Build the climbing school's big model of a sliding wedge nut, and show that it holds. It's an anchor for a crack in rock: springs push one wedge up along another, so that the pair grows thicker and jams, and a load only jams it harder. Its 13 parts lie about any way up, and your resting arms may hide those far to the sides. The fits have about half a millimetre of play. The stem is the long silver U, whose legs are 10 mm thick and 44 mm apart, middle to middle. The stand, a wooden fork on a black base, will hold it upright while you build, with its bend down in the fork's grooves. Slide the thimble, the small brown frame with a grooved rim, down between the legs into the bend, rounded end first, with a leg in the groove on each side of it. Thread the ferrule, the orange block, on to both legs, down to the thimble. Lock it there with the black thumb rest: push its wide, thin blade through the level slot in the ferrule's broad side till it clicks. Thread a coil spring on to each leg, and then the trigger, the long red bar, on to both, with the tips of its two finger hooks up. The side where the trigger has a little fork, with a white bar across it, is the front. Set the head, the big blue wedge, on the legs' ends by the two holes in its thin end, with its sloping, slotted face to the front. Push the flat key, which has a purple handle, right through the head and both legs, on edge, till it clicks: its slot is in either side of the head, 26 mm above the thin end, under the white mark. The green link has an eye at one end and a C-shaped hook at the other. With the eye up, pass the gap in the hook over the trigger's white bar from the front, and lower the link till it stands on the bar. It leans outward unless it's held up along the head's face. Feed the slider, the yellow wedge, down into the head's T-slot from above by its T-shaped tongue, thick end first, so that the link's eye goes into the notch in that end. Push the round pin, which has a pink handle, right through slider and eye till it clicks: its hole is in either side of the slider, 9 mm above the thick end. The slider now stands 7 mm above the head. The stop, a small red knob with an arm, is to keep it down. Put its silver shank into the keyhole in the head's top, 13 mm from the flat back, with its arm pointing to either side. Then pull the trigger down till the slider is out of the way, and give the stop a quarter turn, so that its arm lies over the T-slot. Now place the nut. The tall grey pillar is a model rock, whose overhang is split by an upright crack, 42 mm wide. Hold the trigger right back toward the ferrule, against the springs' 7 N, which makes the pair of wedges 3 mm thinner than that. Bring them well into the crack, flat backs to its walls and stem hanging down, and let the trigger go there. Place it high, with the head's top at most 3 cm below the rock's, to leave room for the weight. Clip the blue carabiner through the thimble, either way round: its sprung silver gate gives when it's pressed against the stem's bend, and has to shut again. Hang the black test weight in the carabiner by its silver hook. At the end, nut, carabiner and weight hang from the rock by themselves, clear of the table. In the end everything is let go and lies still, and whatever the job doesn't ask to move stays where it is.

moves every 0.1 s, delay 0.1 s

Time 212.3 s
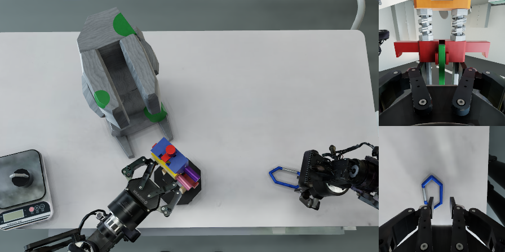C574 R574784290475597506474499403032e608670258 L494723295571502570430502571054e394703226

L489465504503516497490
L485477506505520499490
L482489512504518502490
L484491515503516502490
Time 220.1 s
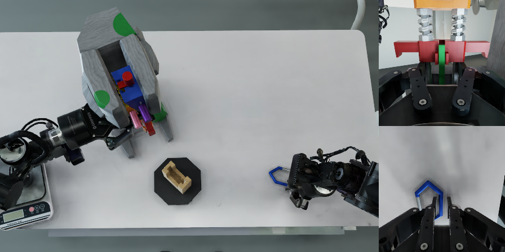C574 R570797290474596506474499403007e602680261 L476713324591503541459500591054e393682249

R500500501500500500494
R500500501500500500494
R501500501500500500494
L500500500500500500507
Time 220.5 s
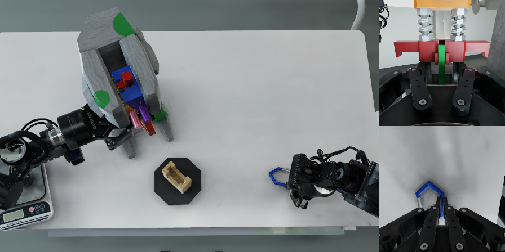C574 R570797290474596506474499403007e602681260 L476713324591502542458500591054e393682249

hold
hold
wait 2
L500500500500500500509
hold
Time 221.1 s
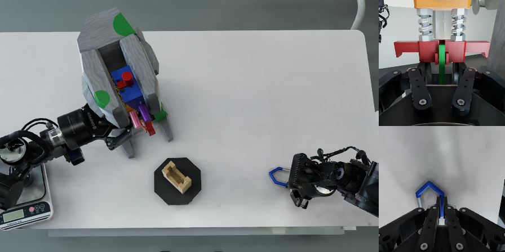C574 R570797291474596506474499403007e602681260 L475713324591502542458500591055e393682249

hold
hold
hold
L500500500500501500524
